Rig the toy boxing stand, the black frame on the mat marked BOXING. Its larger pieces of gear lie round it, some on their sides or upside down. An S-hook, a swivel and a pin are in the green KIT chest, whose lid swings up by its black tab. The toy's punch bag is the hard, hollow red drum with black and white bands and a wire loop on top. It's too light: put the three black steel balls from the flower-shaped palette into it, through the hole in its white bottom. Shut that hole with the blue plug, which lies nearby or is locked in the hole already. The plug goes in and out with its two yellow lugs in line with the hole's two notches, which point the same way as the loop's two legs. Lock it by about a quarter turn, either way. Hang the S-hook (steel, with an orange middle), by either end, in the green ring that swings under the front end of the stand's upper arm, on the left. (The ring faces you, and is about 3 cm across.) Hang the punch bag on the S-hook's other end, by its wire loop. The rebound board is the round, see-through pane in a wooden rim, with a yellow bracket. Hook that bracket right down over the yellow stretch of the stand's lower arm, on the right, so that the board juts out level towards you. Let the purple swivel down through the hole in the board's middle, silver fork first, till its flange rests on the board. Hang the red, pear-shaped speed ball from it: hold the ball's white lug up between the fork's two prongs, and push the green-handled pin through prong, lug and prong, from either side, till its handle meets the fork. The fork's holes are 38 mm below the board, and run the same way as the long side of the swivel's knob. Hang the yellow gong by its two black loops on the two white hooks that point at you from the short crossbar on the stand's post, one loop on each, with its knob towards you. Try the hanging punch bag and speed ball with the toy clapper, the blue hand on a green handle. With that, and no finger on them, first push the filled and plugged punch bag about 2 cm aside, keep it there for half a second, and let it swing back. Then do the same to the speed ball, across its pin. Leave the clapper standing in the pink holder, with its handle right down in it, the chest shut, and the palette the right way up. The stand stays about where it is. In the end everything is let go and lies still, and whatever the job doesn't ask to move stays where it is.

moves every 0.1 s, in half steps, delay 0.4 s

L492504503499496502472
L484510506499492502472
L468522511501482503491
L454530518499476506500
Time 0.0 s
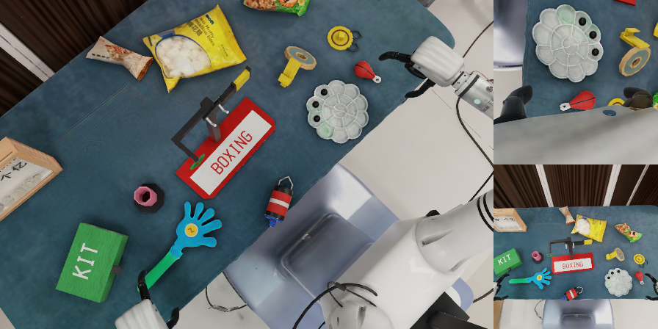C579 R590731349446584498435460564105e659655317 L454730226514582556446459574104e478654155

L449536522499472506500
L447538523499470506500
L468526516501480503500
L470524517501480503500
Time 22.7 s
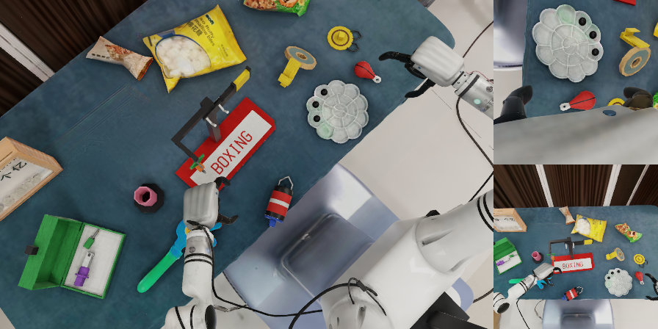C579 R590731349446584498435460564105e659655317 L492748277565575511482502598074e469664181

L530500497490532515500
L521500497496536518500
L520500494497538516500
L512496499501542521500
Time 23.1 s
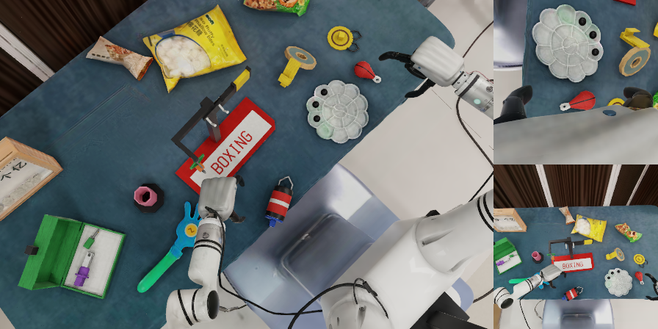C579 R590731349446584498435460564105e659655317 L499750277554584491503508600074e467660188

L511494501501540516500
L510494498501540516500
L509492500504542515500
L512492499505540513500
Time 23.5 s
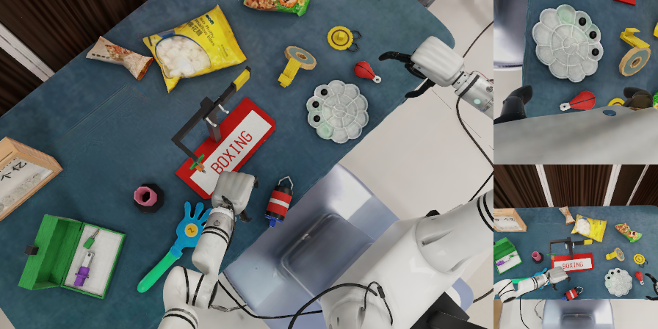C579 R590731349446584498435460564105e659655317 L504749276542588477525514596074e466650202

L511494496505540513500
L513492495506538512500
L513494495506538510500
L516494494506538510500
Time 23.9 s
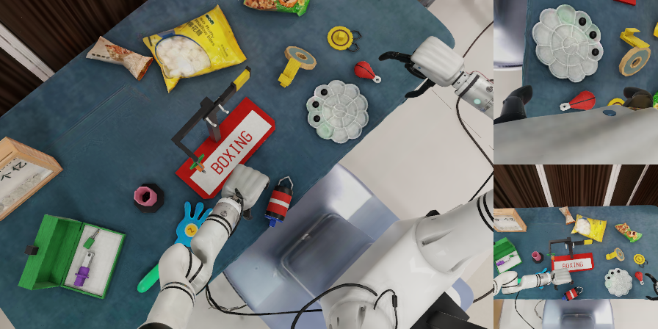C579 R590731349446584498435460564105e659655317 L507748276527591468549516586074e469642216

L514496494506540512500
L516496494506540510500
L516498494508538511500
L516500494508538511500
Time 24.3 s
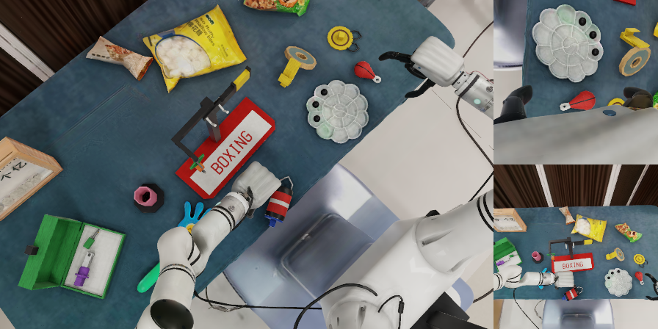C579 R590731349446584498435460564105e659655317 L510746276511594467569516571074e473638223

L516500494506538510500
L516502494506538510500
L517504493506538510500
L517506493506538510500
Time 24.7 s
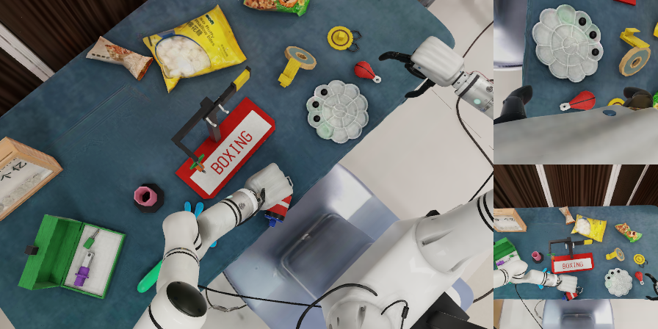C579 R590731349446584498435460564105e659655317 L513745275496596472584518551074e477636229

L516506494506538510500
L515506496506538512500
L515506496506538512500
L518508495506538510500
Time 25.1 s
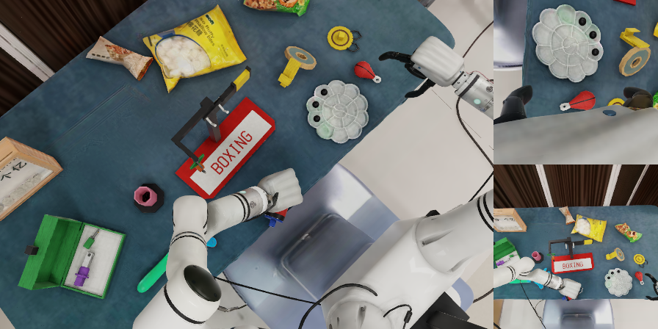C579 R590731349446584498435460564105e659655317 L517745275483597480593522529074e481635234

L516508494506538510500
L513508495506534510500
L512508497505530507500
L508506497504524506500
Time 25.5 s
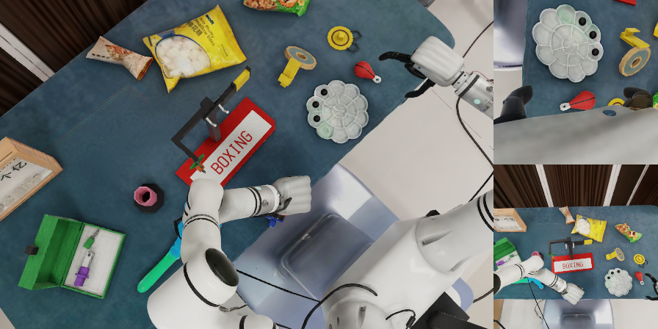C579 R590731349446584498435460564105e659655317 L520746275473596491596528505074e486635240

L508506497503526508500
L508508497505528509500
L508508497504526506500
L502504496503514504500
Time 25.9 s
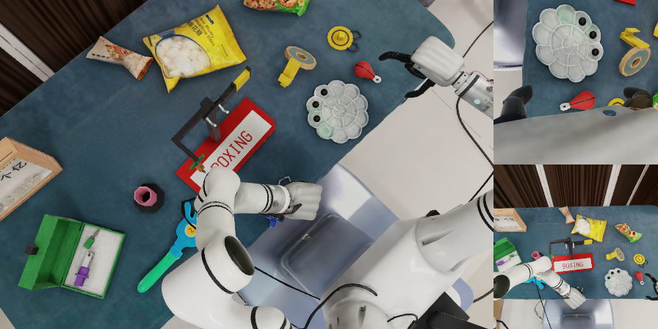C579 R590731349446584498435460564105e659655317 L523747275467595501594532486074e490635243

L499502497
L496502498e509496504
L496502500e509498504
hold
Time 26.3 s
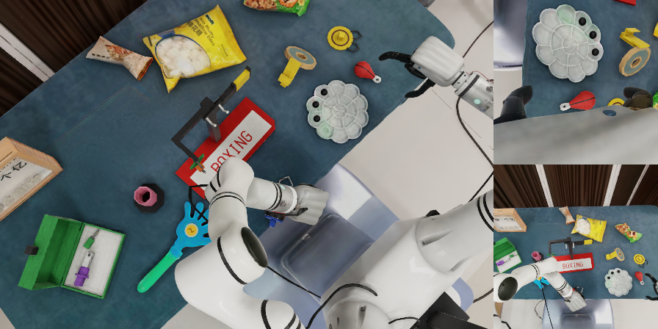C579 R590731349446584498435460564105e659655317 L526748275464593510588537471074e494635246

hold
hold
L497506501
L496514503
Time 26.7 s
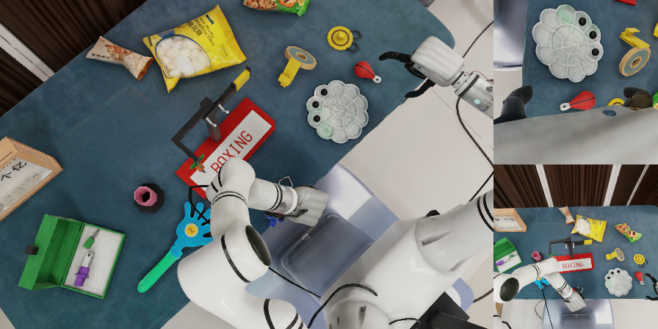C579 R590731349446584498435460564105e659655317 L525748275464593511588538470074e495635247

L494528504499500497500
L489540504498500495500
L488544501
L490540497499500497500
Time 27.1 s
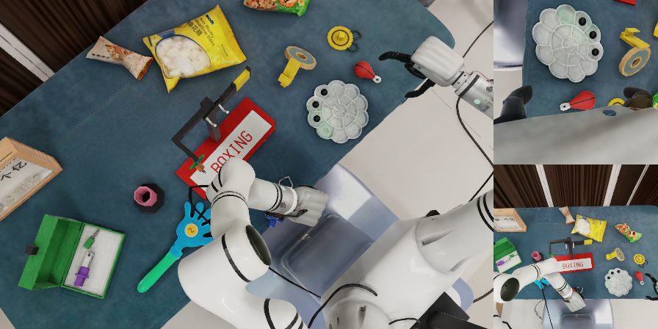C579 R590731349446584498435460564105e659655317 L525749275464592512587538470074e495636247

L490534497
L487530498
L492520498
L497510496e509508504
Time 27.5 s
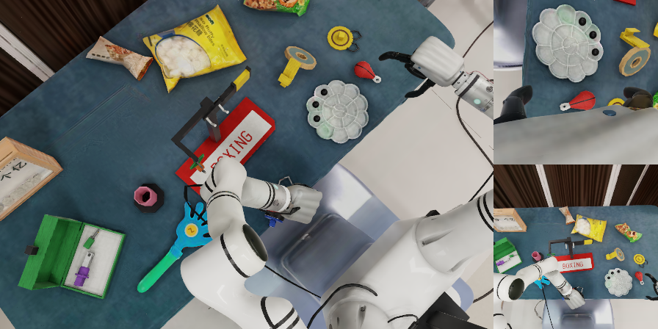C579 R590731349446584498435460564105e659655317 L523756276466593511589536470074e495644247

L497504496e508500506
hold
L501500503502500501460
L501500503502500501460
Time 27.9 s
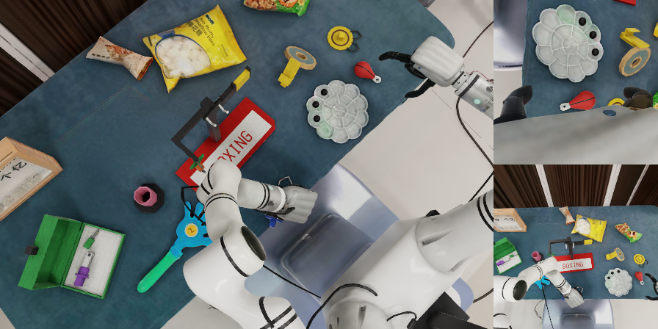C579 R590731349446584498435460564105e659655317 L522760277467594511589535471074e495650247

L499500502500500500460
L499500502500500500460
L501500498500500500460
L501500498500500500460
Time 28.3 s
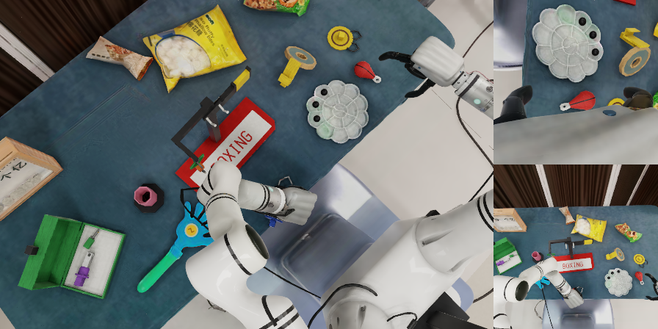C579 R590731349446584498435460564105e659655317 L522761276466594511589535470053e496650247

L498484504
L498466504
L499446502
L499434502
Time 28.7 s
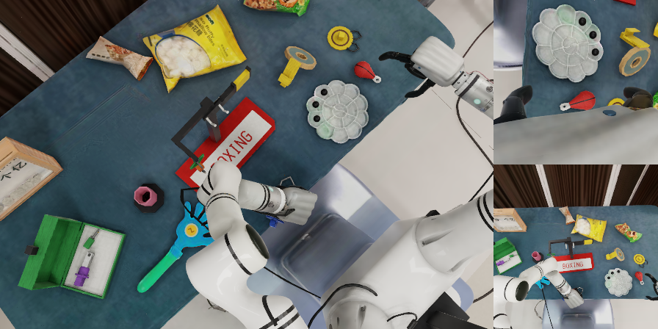C579 R590731349446584498435460564105e659655317 L522761276467594511589535470050e496650248

L499458506
L499486506
hold
hold
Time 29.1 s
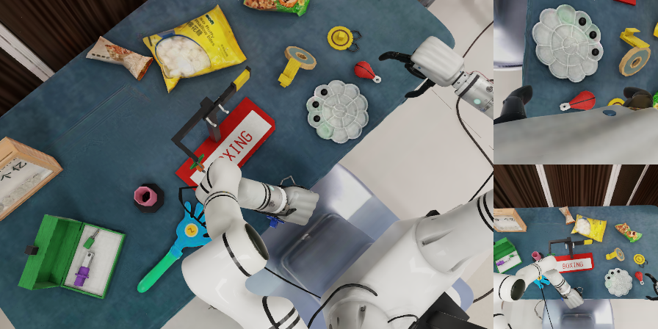C579 R590731349446584498435460564105e659655317 L522755275466594511588535470050e495644248

L504496502499496497490
L506496505498492495490
L510494511495482491490
L515492516493472488490
L516490517493470483490
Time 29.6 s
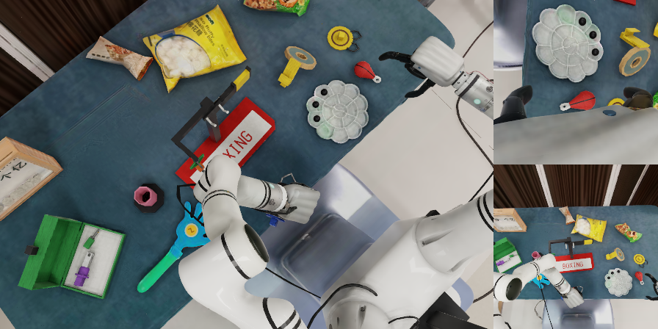C579 R590731349446584498435460564105e659655317 L521750276466593511589536470050e495639247

L514490518491468482490
L514490518490468484490
L515490519491470482490
L513492519491468482490
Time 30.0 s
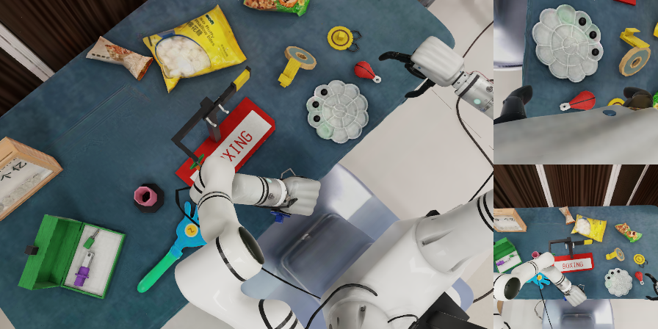C579 R590731349446584498435460564105e659655317 L523748279472596502595528483050e493641246

L511492519490468484490
L509492522490468484490
L510492525489468481490
L509494522489470481490
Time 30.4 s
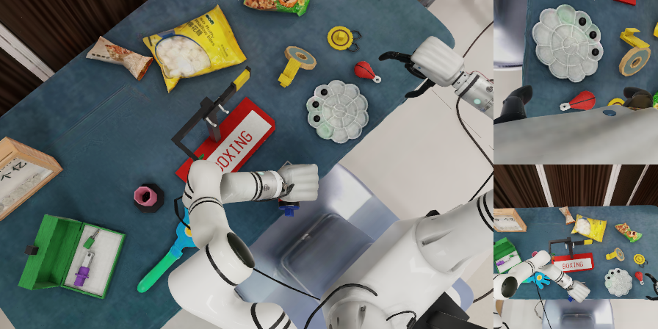C579 R590731349446584498435460564105e659655317 L526746283485598490599516505050e490644244

L510492520489470481490
L511492523489470481490
L508494526489470481490
L508496526489470481490
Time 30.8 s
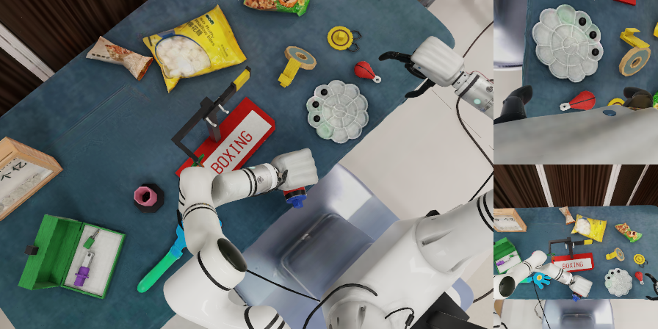C579 R590731349446584498435460564105e659655317 L528744287501598480596505527050e488647242

L506496525489470481490
L508494526489470481490
L505496527489470481490
L506496525487470481490
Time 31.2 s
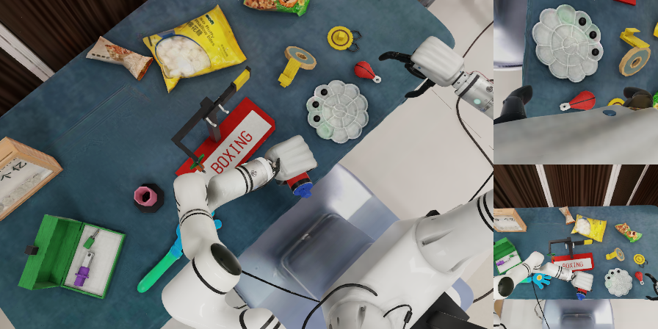C579 R590731349446584498435460564105e659655317 L530742292519594473588495548050e486651240

L505496527487470481490
L506496529488472479490
L505498527488472479490
L502498528487472481490
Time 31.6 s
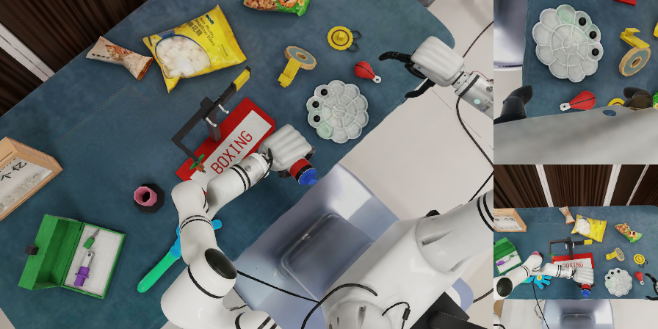C579 R590731349446584498435460564105e659655317 L531741297538588472574489566050e485654238

L504496529485472480490
L504498529486472478490
L502500528486472478490
L501500530488472479490
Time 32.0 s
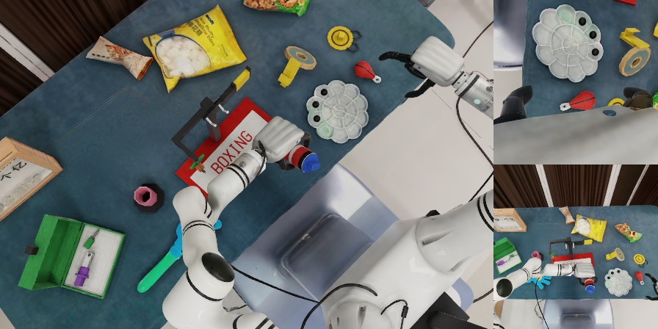C579 R590731349446584498435460564105e659655317 L532740303554580474559486580050e484657237

L501498530486472478490
L502500528484472477490
L500500531486472478490
L500500531487474476490
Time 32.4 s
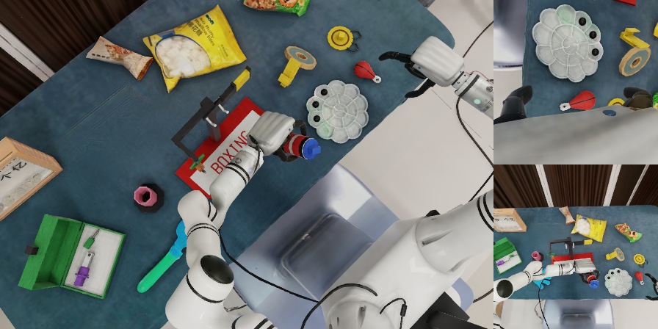C579 R590731349446584498435460564105e659655317 L532739310572566480537488592050e484661236

L501500530487474476490
L499502530487474476490
L500502531487474476490
L500502529488476479490
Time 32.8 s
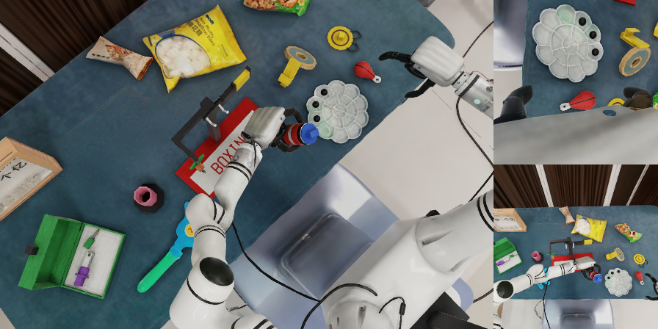C579 R590731349446584498435460564105e659655317 L532738315584553489518492598050e484663235

L499502524489480481490
L499502520492484485490
L502502510495490491490
L501502507496492494490
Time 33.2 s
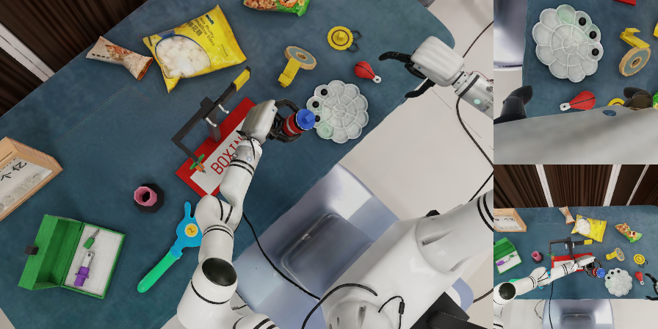C579 R590731349446584498435460564105e659655317 L531738322593538502498500600050e486667235

L501502512494490490490
L500502513494490488490
L500502513494490488490
L500502513495490491490
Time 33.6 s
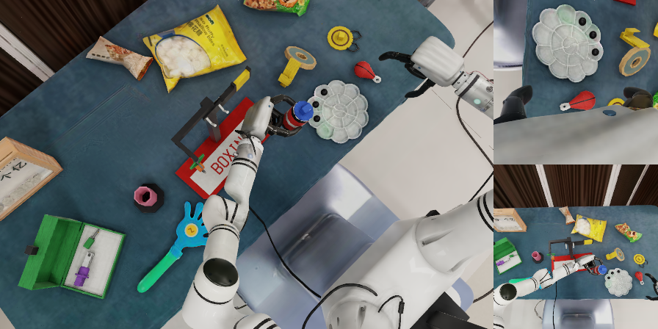C579 R590731349446584498435460564105e659655317 L531738326595528511486507599050e487669234

L501502507498494495490
hold
hold
hold
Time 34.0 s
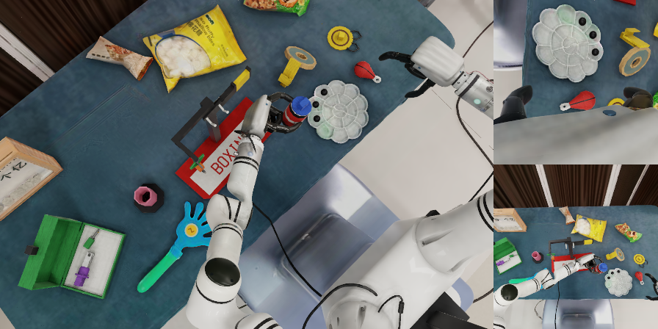C579 R590731349446584498435460564105e659655317 L531738329596522516481511597050e488670234

hold
R487500500499502497460
R475502501498502495460
R449500504496504494460
R435502506496506489466
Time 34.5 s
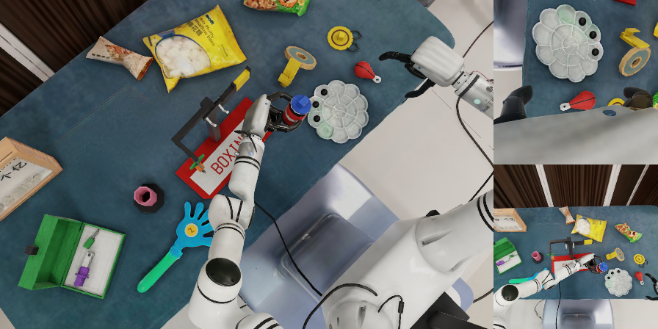C579 R590731349446584498435460564105e659655317 L531738330596520519479513597050e488671234

R444500502496504494485
R445498500495504493500
R434500499494506488500
R439496497495504493500
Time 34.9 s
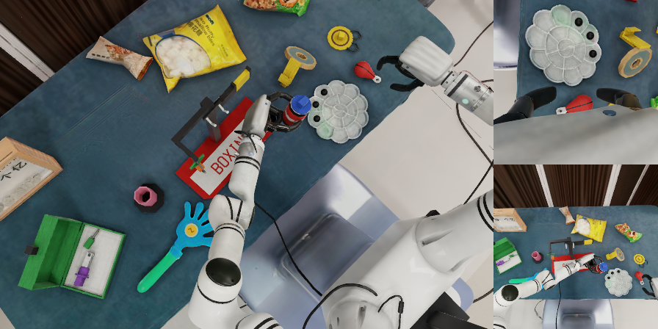C579 R583731349450587498434464566039e657654319 L531739330596520519478513597050e488671234

R442498496493506492500
R433496496494506488500
R451492492495504497500
R459492493495504496500
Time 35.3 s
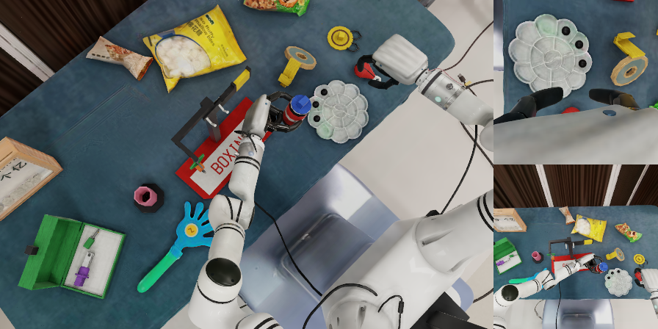C579 R571731349457590498434470569030e651655324 L531739330596520519478513597050e488671234

R447492494494506488500
R430482484494504490500
R437484483493506488500
R442480478493506488500
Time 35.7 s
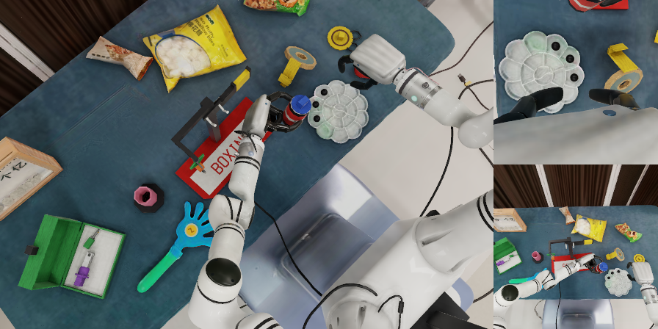C579 R561731349463593497435477572030e642658328 L531738330596520519478513597050e488671234

R443476475494506488500
R449474467495506487500
R457472464494504488500
R469478472496502494500
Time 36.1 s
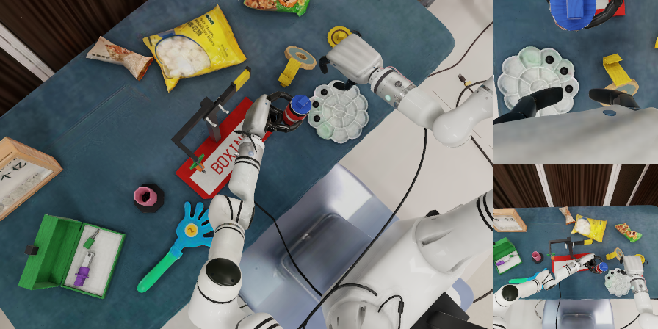C579 R551728347472596495436485575030e630659333 L531738330596520519478513597050e488671234

R470472461496504489500
R462460440496504485500
R470470457496502494500
R493492488
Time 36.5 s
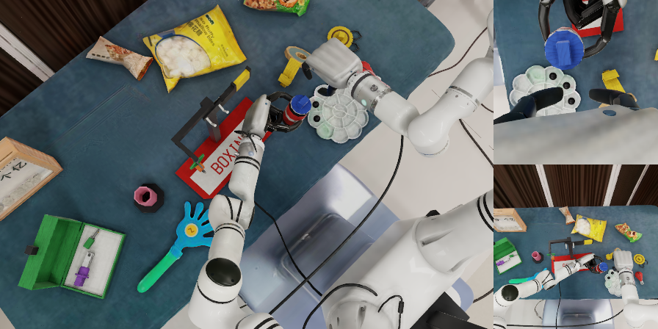C579 R540723341481598493437493578030e611658335 L531738330596520519478513597050e488671234

R504502502
hold
hold
R498508499
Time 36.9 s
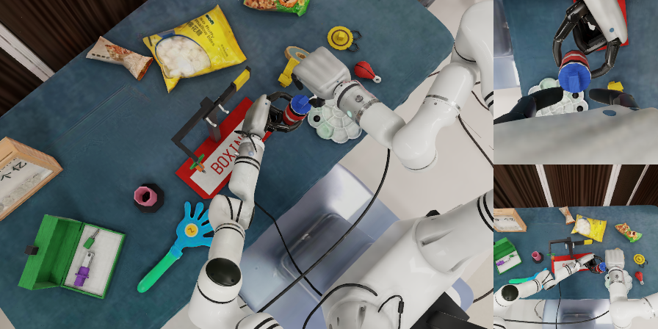C579 R534717333487599491439499579030e595656333 L531738330596520519478513597050e488671234

R497516496501498498500
R497526496
R497526496
R497524496
R499514497
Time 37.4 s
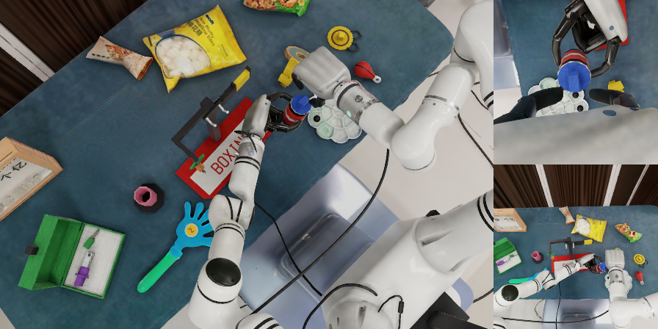C579 R534718333487599491439499579030e595657333 L531738330596520519478513597050e488671234

R501512498
R498514499
R499516497
R499516497
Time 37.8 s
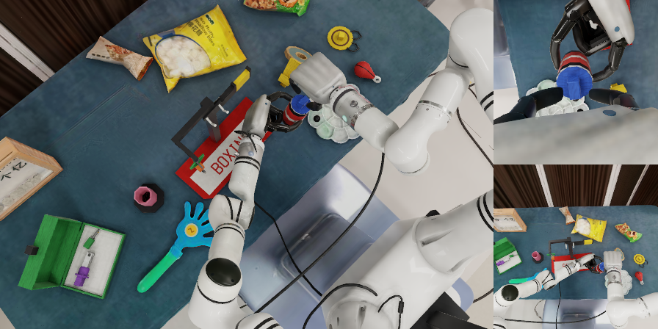C579 R534722332488599491439499579030e594659332 L531738330596520519478513597050e488671234

R501512498
R501508498
R500508500
R500506500
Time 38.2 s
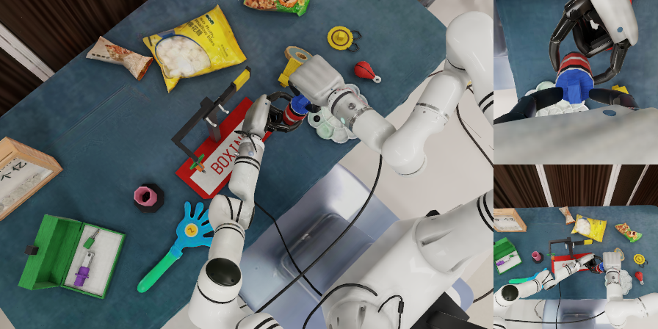C579 R533725332488599491439499579030e594661331 L531738330596520519478513597050e488671234

hold
hold
hold
R500502500500500500471
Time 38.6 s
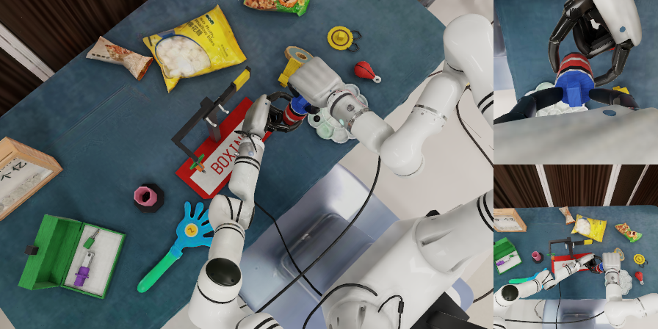C579 R533726332488599491439499579030e594662331 L531738330596520519478513597050e488671234

R500502500500500500471
R500500500500500500491
R500500500500500500491
R500500500500500500491
hold
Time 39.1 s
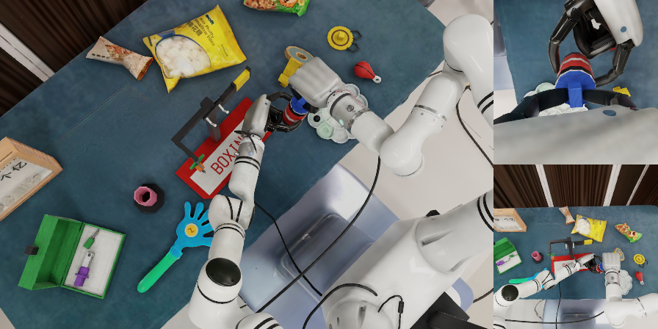C579 R533726332488599491438499579014e594662331 L531738330596520519478513597050e488671234

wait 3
R500500500500496500491
R500500500502490501491
R500500500504480502491
R500500500505472504491
R502500501506466505491
R502500501506464505491
R502500501507464503491
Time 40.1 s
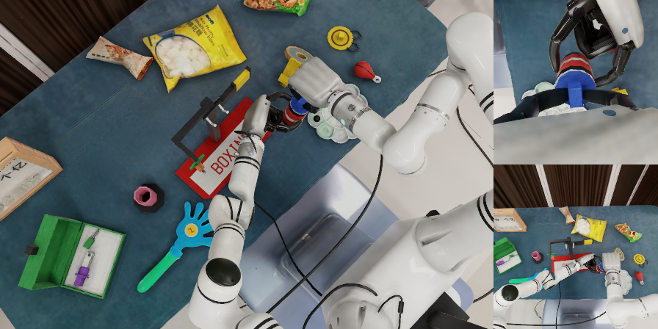C579 R533726332488599492435498576014e597661332 L531739330596520519478513597050e488671234

R503500499507464503491
R503500499506464505491
R502500501506464505491
R502500501507464503491
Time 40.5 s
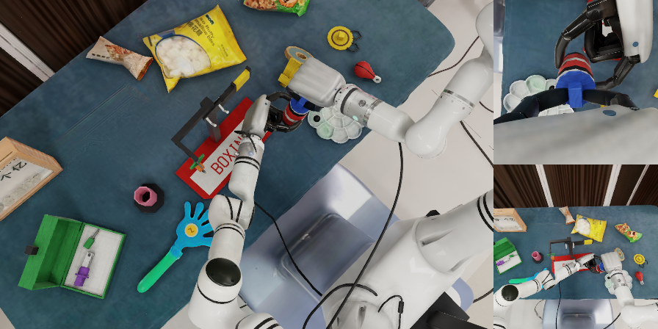C579 R533727332486599493419493558014e609655335 L531739330596520519478513597050e488671234

R503500499510464503491
R503500499509464504491
R503500499509462504491
R503500499510462503491
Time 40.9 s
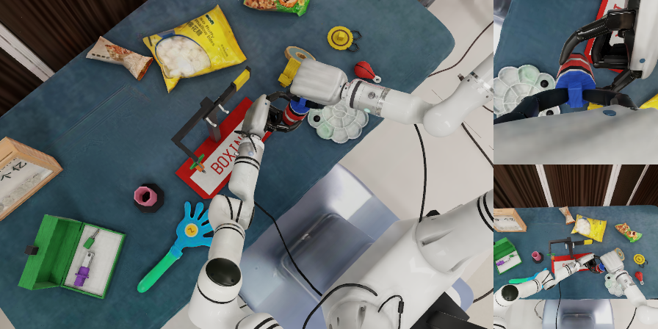C579 R533726332484598493407487535014e622649336 L531739330596520519478513597050e488671234

R503500499510462503491
R502500501512462503491
R502500501515462505491
R502500501515462505491
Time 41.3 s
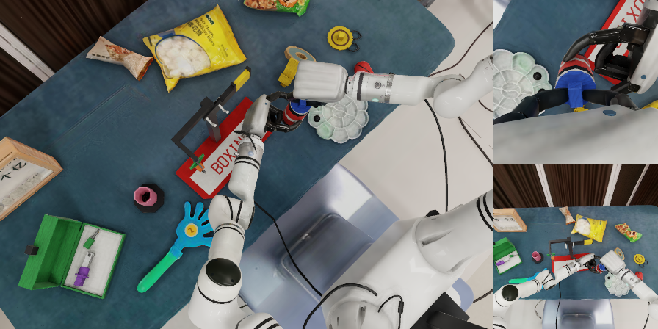C579 R533726332481598492402482511014e631646334 L531738330596520519478513597050e488671234

R502500501513462504491
R502500501513462504491
R500500500511462505491
R499500502509462504491
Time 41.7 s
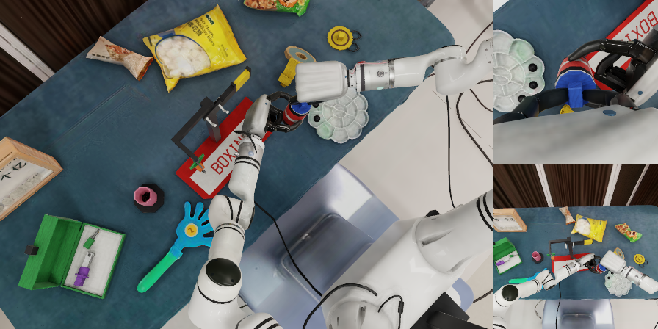C579 R533726332480598491403479485014e631645334 L531738330596520519478513597050e488671234

R500500500511462505491
R500502500511464505491
R500502500508466506491
R500502500505480503491
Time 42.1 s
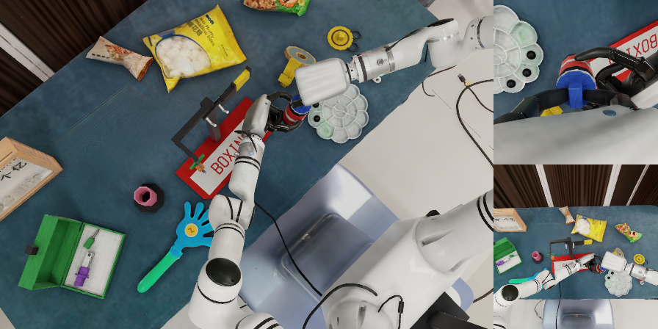C579 R533726332478597492412477459014e622645336 L531738330596520519478512597050e488671234

R500502500503494499491
R499500502
hold
R501494503
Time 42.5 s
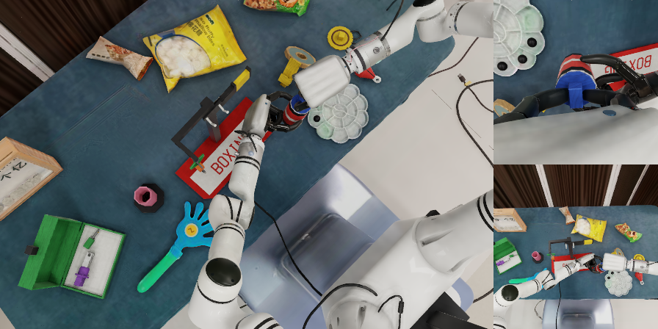C579 R533726332476597492424476439014e614650336 L531738330596520519478512597050e488671234

R503490504
R503490504
R503486504
R503482504 L498504499
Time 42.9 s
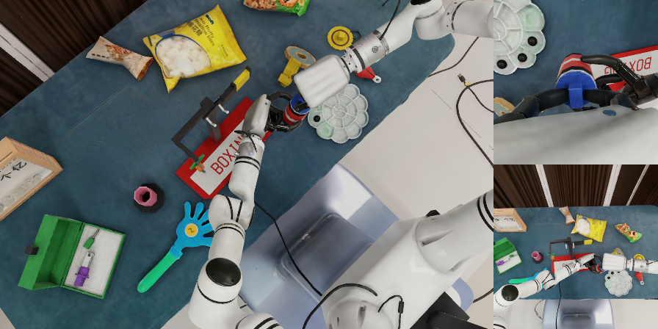C579 R533726332477597492426477437014e613650336 L531738330596520519478512597050e488671234

R500500500 L496506498
R500500500 L495510497
L495508497
R501494503 L496504498
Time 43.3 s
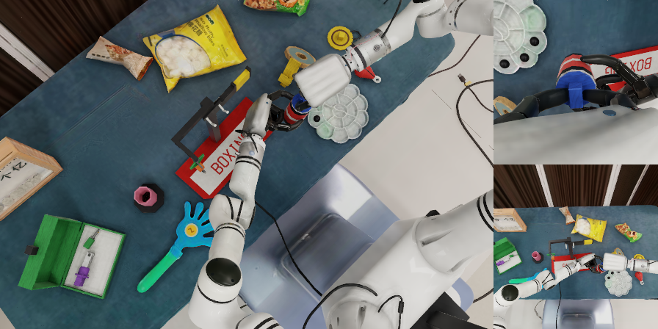C579 R534725332478597492426478437014e613649336 L532737330596519519479511597050e488671234

R501494503 L496504498
R497498501 L496504500
R494502499 L496504500
R496500500 L496504498
